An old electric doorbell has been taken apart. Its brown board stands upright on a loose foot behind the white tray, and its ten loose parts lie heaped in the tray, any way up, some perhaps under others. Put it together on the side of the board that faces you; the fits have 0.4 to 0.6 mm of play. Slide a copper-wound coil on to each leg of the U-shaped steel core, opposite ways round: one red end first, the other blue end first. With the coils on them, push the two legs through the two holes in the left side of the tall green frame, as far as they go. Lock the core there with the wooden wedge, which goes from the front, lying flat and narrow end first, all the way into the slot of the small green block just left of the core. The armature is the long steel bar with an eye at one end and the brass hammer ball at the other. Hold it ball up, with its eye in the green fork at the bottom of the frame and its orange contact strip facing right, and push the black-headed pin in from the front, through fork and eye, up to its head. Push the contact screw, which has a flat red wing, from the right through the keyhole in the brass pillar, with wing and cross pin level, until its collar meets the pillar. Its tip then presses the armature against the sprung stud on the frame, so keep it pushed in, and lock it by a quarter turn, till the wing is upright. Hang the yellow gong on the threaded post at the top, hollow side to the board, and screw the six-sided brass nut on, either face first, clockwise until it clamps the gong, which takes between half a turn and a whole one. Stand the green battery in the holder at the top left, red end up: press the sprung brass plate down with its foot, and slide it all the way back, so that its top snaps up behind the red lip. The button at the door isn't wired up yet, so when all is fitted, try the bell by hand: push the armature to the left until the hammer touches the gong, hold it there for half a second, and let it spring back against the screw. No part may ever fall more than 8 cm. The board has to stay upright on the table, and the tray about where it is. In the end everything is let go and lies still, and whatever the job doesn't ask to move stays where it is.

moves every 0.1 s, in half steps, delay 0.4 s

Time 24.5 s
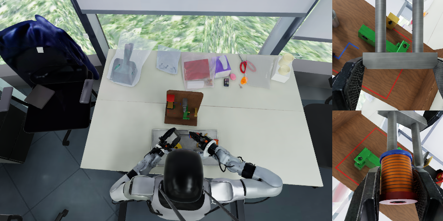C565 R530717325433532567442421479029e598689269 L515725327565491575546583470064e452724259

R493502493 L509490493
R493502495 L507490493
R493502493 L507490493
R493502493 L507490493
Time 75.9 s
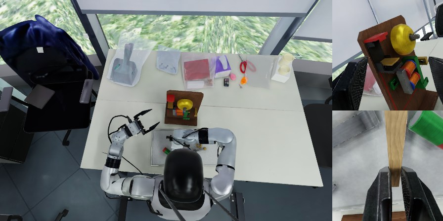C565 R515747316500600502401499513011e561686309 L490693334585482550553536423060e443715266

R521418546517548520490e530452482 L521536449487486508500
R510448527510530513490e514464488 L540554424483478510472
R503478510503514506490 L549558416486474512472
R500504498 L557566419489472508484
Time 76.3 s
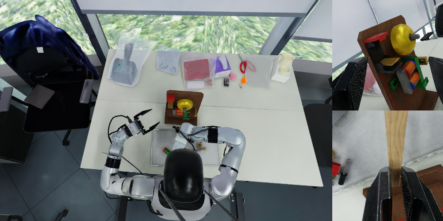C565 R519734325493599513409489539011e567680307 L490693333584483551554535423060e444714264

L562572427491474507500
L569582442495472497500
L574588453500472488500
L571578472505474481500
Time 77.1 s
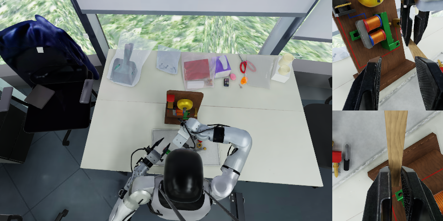C565 R521726329490597520418480553011e570675305 L504719313561494579578524442033e458718234

L515494490
L513494492
L513494492
L511494492
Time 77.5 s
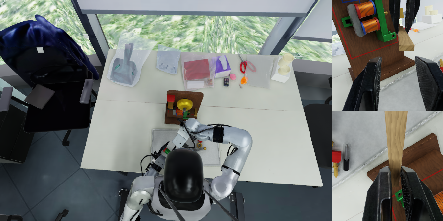C565 R521726329490597520417481553010e570673305 L509727313553489584584521449033e466722233

L507494495
L504496497
hold
hold
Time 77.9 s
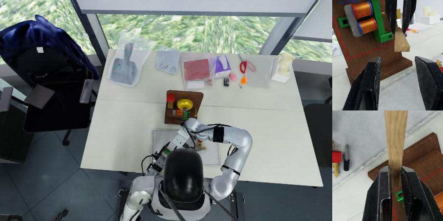C565 R521726329490597520418480553010e570673305 L510727312554489583583520449033e466722232

hold
L510500513498500500500
L517502524
L518504526494500503500
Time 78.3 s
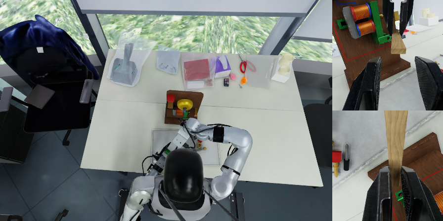C565 R521726329490597520418480553010e570673305 L511726311554488583583519448033e467723232

L517504520
L515504518
L512502516
L510502513
L510504513
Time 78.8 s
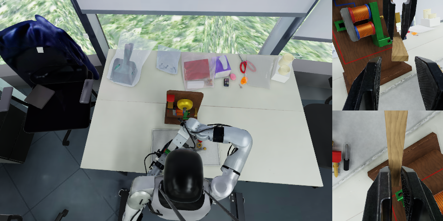C565 R521726329490597520418480553010e570673305 L513726315554489584584519449033e468725235

L512504514
L512504514
L510506511
L507506505
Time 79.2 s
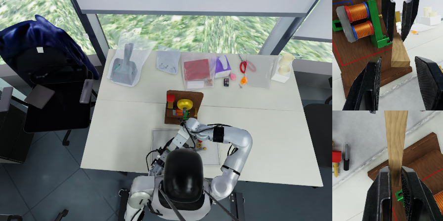C565 R521726329490597520418480553010e570673305 L515726318554490584584519449033e470727237

L504504501
L502504502498502500473
L502504502500502500473
L502502502500502500486
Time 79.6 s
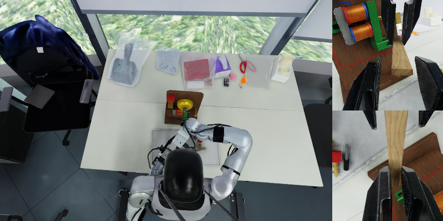C565 R521726329490597520418480553010e570673305 L516725320554490584584519449033e471728239

L500502500500500500490
L500502500500500500490
L500502500500500500490
hold
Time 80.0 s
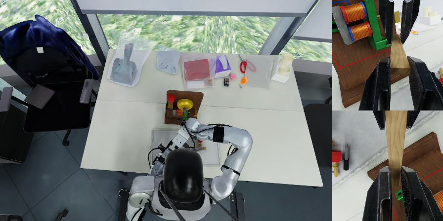C565 R522726329490597520418480553010e570673305 L517726320554490583583519448017e471728239

hold
hold
hold
R498500498500500502514
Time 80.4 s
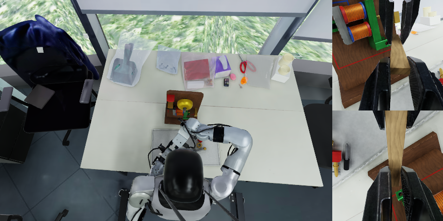C565 R522726329490597520418480554010e570673305 L517726320554490583583519448017e471728239

R498500500500500502513
R498500498500500500510
hold
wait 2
R505478495
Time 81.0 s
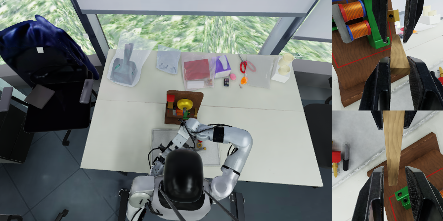C565 R521726329489597520418480553022e570673305 L517726320554491583583519448017e471728239

R507456491
R506440487
R506440485
R503462481492502517500
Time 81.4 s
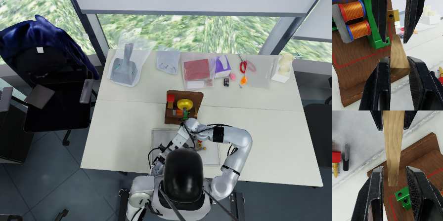C565 R521725329490597520418480553022e570672305 L517726320554491583583519448017e471728239

R501484476485506534500
R498498472477508554538e565524463 L478482499498496498490
R494498471475508564538e568530452 L455466496496492499490
R492496475473508568524 L424444494493486495490
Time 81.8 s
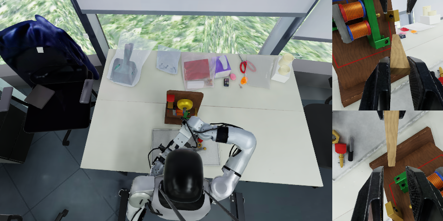C565 R523716327489597521418479554022e573669302 L517726320554490583583519448017e471728239

R489494479474508570505 L406432495493482493490
R489488491476510570500 L405430499493478491490
R490484499476512572500 L412434504492474489490
R491482507476512572500 L440456521486464486490
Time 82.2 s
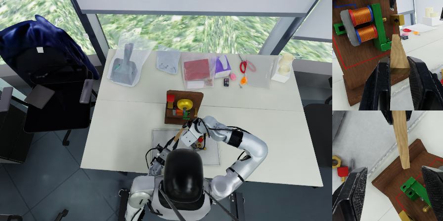C565 R525716324461591510432464564057e583673296 L512723319552491585585518450017e469727237

R496480513476512574500 L464474533481458482490e290358756
R499478522478514572500 L510512541477456479490e416460736
R500478528478514574500 L517566546464446477490
R504476540476516572500e487578506 L540588537466462489490
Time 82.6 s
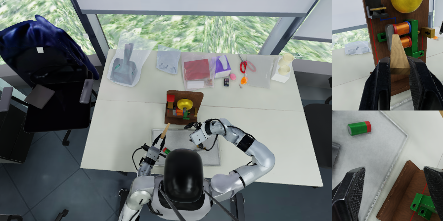C565 R524716322428569501456453576059e591680288 L497711320539492592592513462017e462721237

R509478549476518572500e477586509 L539570535481478507490
R513478551482516559500 L517538532493486511490
R515478546487514548500 L502518526499492508490
R512486527492508527500 L492506517501494508490
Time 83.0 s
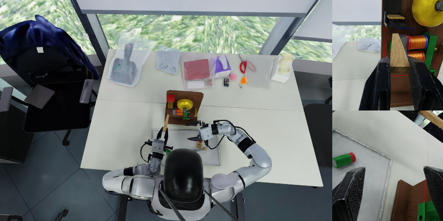C565 R524716325406534499483453587059e591690287 L501710327519495598598495481017e446717269

R510492513496506515500 L494498513503496504490
R506494503 L491494511505496503490
R502496500 L491494509504496501490
R500496498 L491492509504496501490
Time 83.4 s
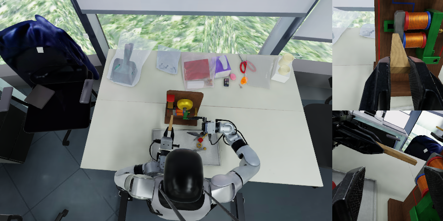C565 R524714332400501505504462592059e587702289 L506718330513503599599497487017e455725273

R500496498 L491492509504496501490
L493494507
L497498505
L498498502
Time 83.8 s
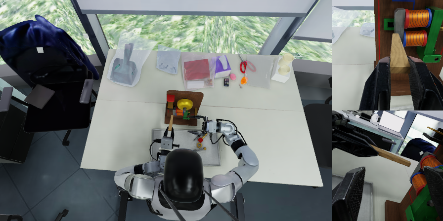C565 R525713333400498507507463593059e586703289 L506718331513503599599498487017e455725274

hold
hold
hold
L499498508
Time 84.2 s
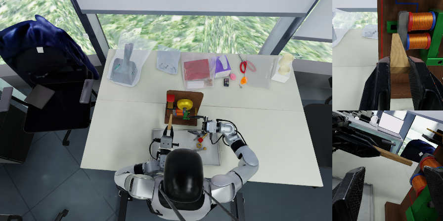C565 R525713333400497507508463593059e586703289 L505718332512502599599499488017e455724274

L499498518502498500490
L499502524
L501504522
L503504520
L504502518
L504502518
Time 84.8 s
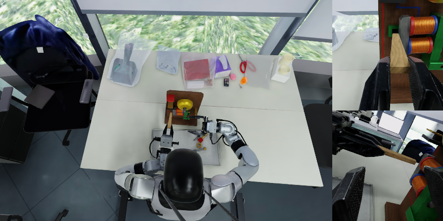C565 R525713333400497507508463593059e586703289 L505717334511500599599500489017e455724275

L506502517
L506504513
L503504508
L501504504
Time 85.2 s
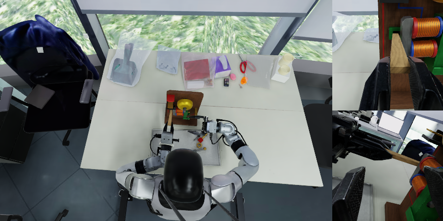C565 R525713333400497507508463593059e586703289 L505717337510500599599500490017e456724277

hold
hold
hold
hold
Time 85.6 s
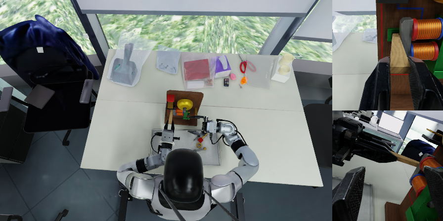C565 R525713333400497507508463593059e586703289 L506717339510500599599499490017e457724278

hold
hold
hold
L502500502
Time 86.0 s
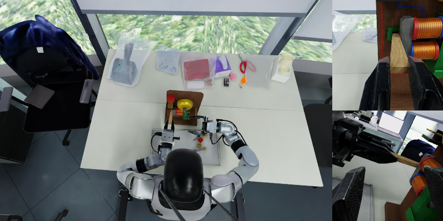C565 R525713333400497507508463593059e586703289 L506718339510501599599499490017e457724278

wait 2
L501500504
L501500508
L502500512
L502500512
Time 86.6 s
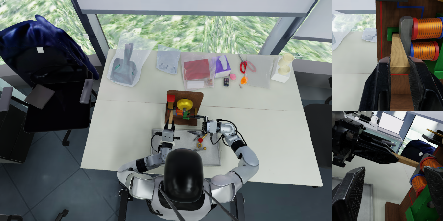C565 R525713333400497507508463593059e586703289 L506717340510501599599499490017e458724278

L501500508
hold
hold
hold
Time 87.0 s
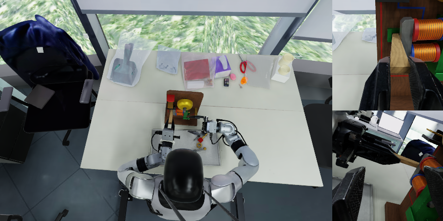C565 R525713333400497507508463593059e586703289 L506717341510501599599499490017e458724279

L501498504
L501498508
L502500512
L502500512
L502500512
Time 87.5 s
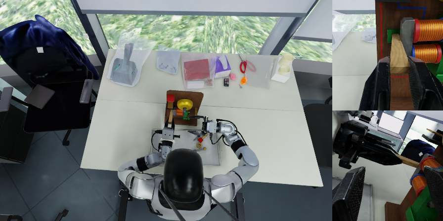C565 R525713333400497507508463593059e586703289 L506718342510501599599499490017e458724279

L502498512
L500500514
L500500516
L500500512
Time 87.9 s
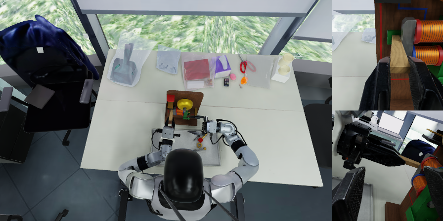C565 R525713333400497507508463593059e586703289 L506717343510501599599499490017e458724280

L499500508
L499500504
L499500504
L499500504
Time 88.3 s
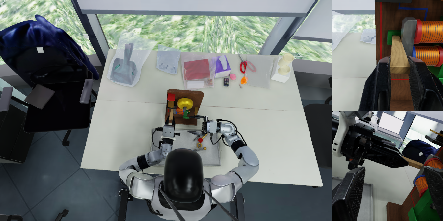C565 R525713333400497507508463593059e586703289 L507717345511501599599498489017e459724281

L499500504
L499500504
L499500504
L499500504
L499500504
L499500504
L499500504
L499500504
L499498508500498502490
L500498512499498504490
L500498512
L499500508
L499500506
L499500504
L499500504
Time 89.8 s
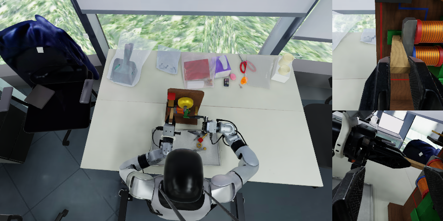C565 R525713333400497507508463593059e586703289 L507717346510502599599499490017e459724282

L499498504
L499500504
L499500504
L499498504
L499500504
L499500504
L499498504
L499500504
L497498508
L498498512
L497498510
L499498508
L499498506
L499498506
L499498504
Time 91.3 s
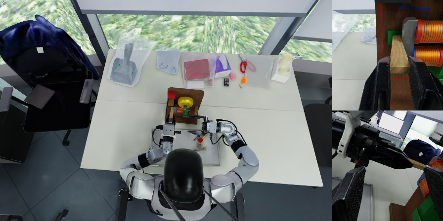C565 R525713333400497507508463593059e586703289 L507717347510502599599499490017e460724282

L499498504
L499498504
L499498504
L499498504
L499498504
L499498504
L499498504
L499498504
L498498500
L497498496
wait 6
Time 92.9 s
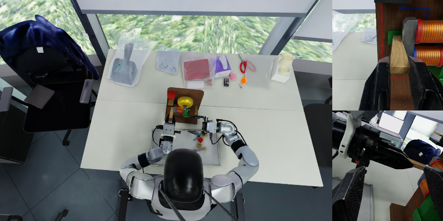C565 R525713333400497507508463593059e586703289 L507717347510502599600500490017e460724282

R502496512496516501500 L500500500500500500514
R503492524490534501500 L500498500500500500511
R500490532486550504500 L500500500500498500507
R497488537483558506500
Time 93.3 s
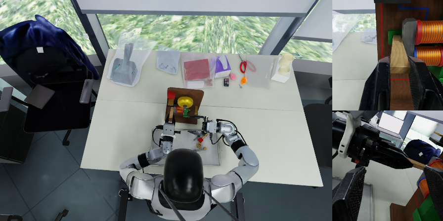C565 R525713333400497507508463593059e587703289 L507717347510502599600500490017e460724282

R497486539483564506500 L498502484
R499486538480564505500 L495502466
R498488531484554504500 L497502452
R499492524486544504500 L499500450
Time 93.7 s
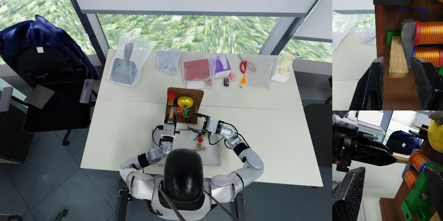C565 R526711338405496530530469590059e590700285 L507717346510502599599500490027e459724282

R500494514494526501500 L500500470502500500473
R499496506498510500500 L501500490504498497473
R500496502 L500502500502498500486
R498496500 L500504502
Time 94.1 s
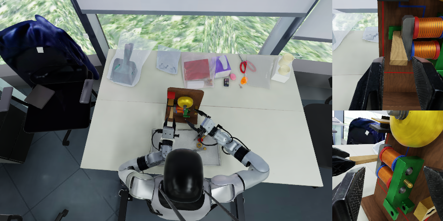C565 R527709345423499563562479576059e593697283 L506717341509503600600499491027e458724280

R498496500 L500506500
R498496500 L502506500
R498496500 L502506498
R498496500 L500506498
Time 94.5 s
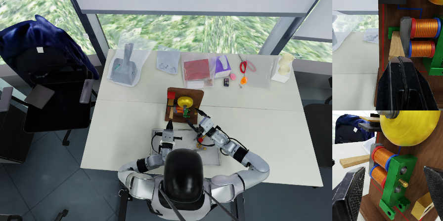C565 R527709346428500569568481571059e593696283 L506717339509501600600498491000e458725278

L500504498
hold
hold
hold
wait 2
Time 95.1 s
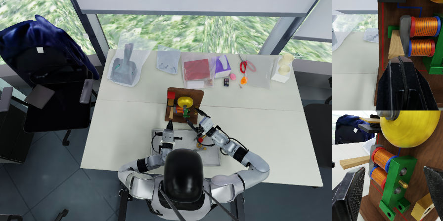C565 R527709346428500569568481571059e593696283 L506717339509501600600499491000e458725279

hold
L499502510
L501502518
L501500520
L501498518
L502498516
L502494516
L501494518
L503494518
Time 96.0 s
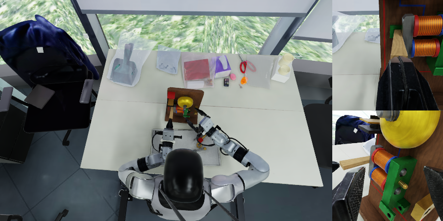C565 R527709346428500569568481571059e593696283 L506718341508501600600501492000e459725279

L504492516
L506492513
L507494509
L507496505
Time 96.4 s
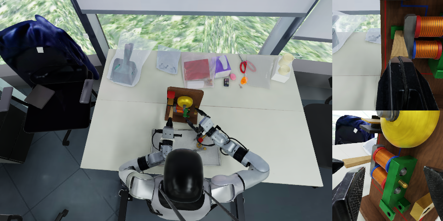C565 R527709346428500569568481571059e593696283 L505718343507501600600500493000e459724280

L507496505
L507494505
L507494505
L509494505
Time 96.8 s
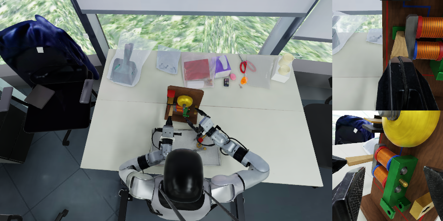C565 R527709346428500569568481571059e593696283 L505718344506501600600500494000e459724281

L509494505
L507494505
L506496503
L506496503
L509494505
L509496505
L504498499500510498500
L501500496500516498500
L504498499500514498500
L505492505499506496500
L503488510
L502490512
L502494514
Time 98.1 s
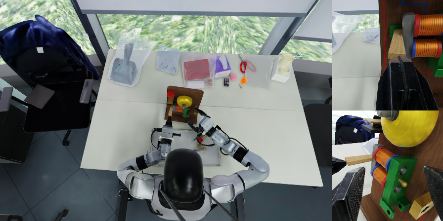C565 R527709346428500569568481571059e593696283 L505718344511502599599502489000e457723280

L502494514
L500494514
L500492514
L502492512
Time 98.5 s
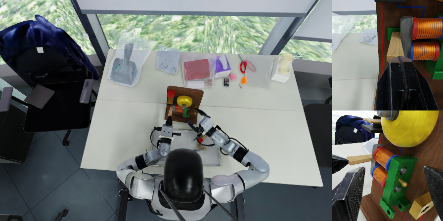C565 R527709346428500569568481571059e593696283 L506717345513501599599501487000e457723281

L503494508
L505494505
L505494505
L505494505
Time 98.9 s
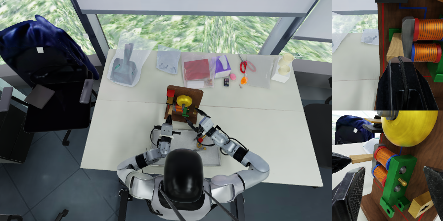C565 R527709346428500569568481571059e593696283 L505717346512502599599500488000e457723281

L505494505
L505494505
L505494505
L505494505
L505494505
L505494505
L505494505
L505494505
L501496494500504498500
L497498482500506498500
L498498470501508496500
L495496466501506496500
L500500468501518510536
L502506471497528523536
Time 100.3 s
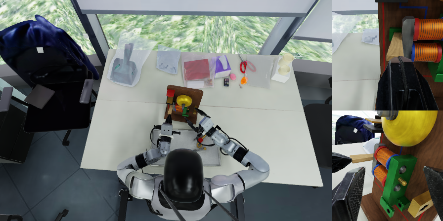C565 R527709346428500569568481571059e593696283 L505718346513502599599501487000e456722281

L505516467493542535525
L509528460487550540507
L506532459488554544500
L508528458488554544500
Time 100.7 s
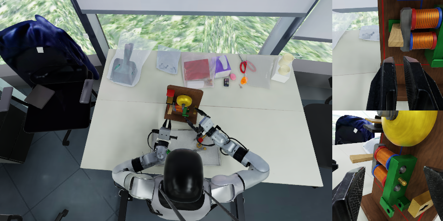C565 R527709346428500569568481571059e593696283 L503719341519504598598505481019e451720277

L506526459488552544500
L506526459488552546500
L502530459488552546500
L500530460491552548500
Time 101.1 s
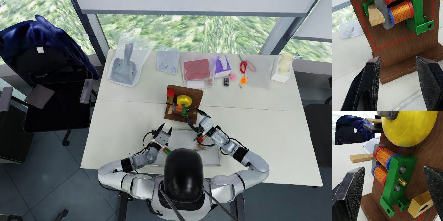C565 R527709346428500569568481571059e593696283 L503725334544519588583529453035e441707274

L498532458491552550500
L496536458489552552500
L492536459489552552500
L488538459489550552500
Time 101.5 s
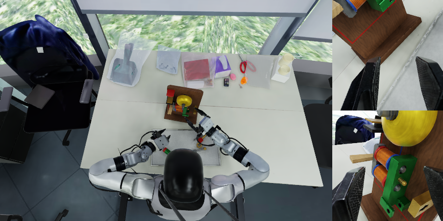C565 R527709346428500569568481571059e593696283 L503730326561540569553545428035e437694273

L484538460489550554500
L484538460489550554500
L485538462489550554500
L483538462489548554500
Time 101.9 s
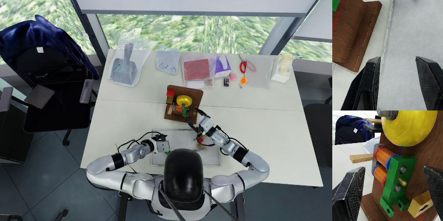C565 R527709346428500569568481571059e593696283 L503736319564562544511550414035e437689275

L481532468492540546500
L480528474493532539500
L486516486495518523500
L494506497497506510500
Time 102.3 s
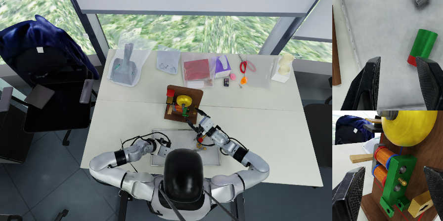C565 R527709346428500569568481571059e593696283 L502742311552583520468541415035e439690279

L494502503
L497498505
L497498506
L497498506
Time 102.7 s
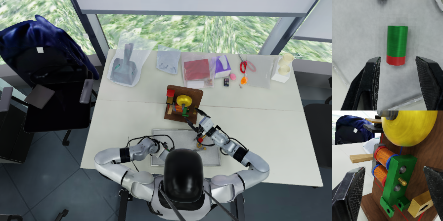C565 R527709346428500569568481571059e593696283 L500746307538592508445530422035e441693285

L499498506
hold
hold
hold
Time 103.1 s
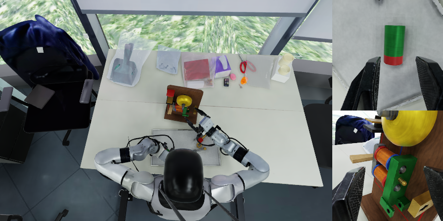C565 R527709346428500569568481571059e593696283 L499746307537593508445529421035e441693285

hold
hold
hold
hold
